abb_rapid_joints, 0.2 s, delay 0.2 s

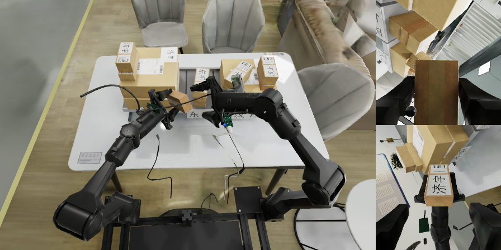R joints 42 80 -101 16 59 85, 254 7 421, 43 72 -54, -45 -34 -82, 83. L joints -21 64 -50 -90 17 -31, 326 100 337, 78 -59 -19, 45 34 82, 56. Camera -136 49 954, 50 0 -87, -1 -100 -1
T_ROB_R: MoveAbsJ [42.5,80.2,-100.8,16.2,58.9,84.9], vmax, fine, tool0;
T_ROB_R: g_MoveTo 82.9;
T_ROB_L: MoveAbsJ [-20.7,63.6,-49.6,-90.2,16.6,-30.6], vmax, fine, tool0;
T_ROB_L: g_MoveTo 55.8;

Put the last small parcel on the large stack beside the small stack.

T_ROB_R: MoveAbsJ [43.4,81.3,-101.2,14.8,58.2,86.0], vmax, fine, tool0;
T_ROB_R: g_MoveTo 83.2;
T_ROB_L: MoveAbsJ [-21.0,63.5,-49.7,-90.0,16.5,-31.0], vmax, fine, tool0;
T_ROB_L: g_MoveTo 44.9;
